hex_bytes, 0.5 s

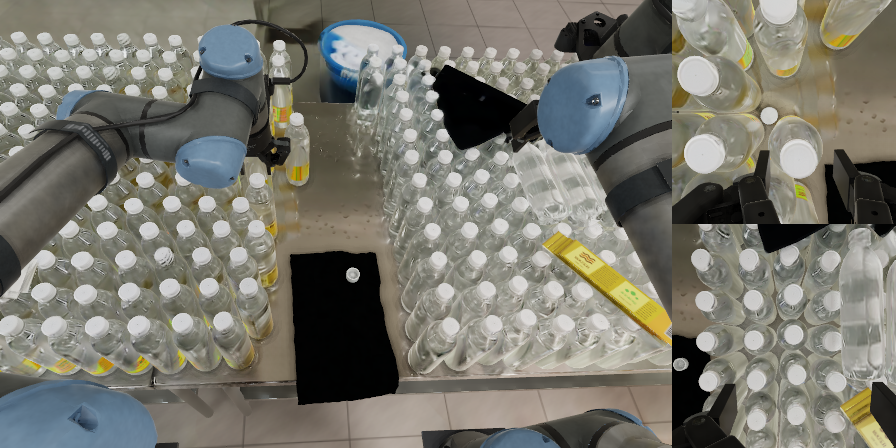R 358 459 457, -1 97 23, 100 0 6, 88. L -115 618 524, -2 97 23, 100 0 6, 45. Camera 864, 6 84 54, 100 -7 0

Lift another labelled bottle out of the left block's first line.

80080080080080080000680E803805800800800797
